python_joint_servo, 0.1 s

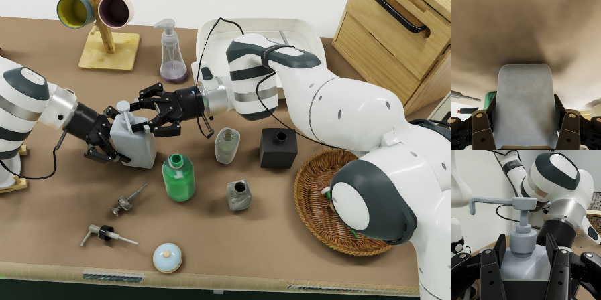R joints 22 44 9 -86 92 94 -132, 480 204 166, -44 89 8, 90 44 3, 53. L joints -13 9 12 -131 -57 112 -43, 473 224 44, -12 -76 -63, 99 -16 0, 62. Camera -3 1 851, 52 -1 -86, 4 -100 4
right.servo_j([0.391, 0.773, 0.159, -1.502, 1.610, 1.636, -2.305])
right.gripper.move(0.053)
left.servo_j([-0.229, 0.158, 0.207, -2.286, -0.997, 1.947, -0.748])
left.gripper.move(0.062)

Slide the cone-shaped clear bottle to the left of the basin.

right.servo_j([0.386, 0.766, 0.159, -1.503, 1.595, 1.621, -2.289])
left.gripper.move(0.022)
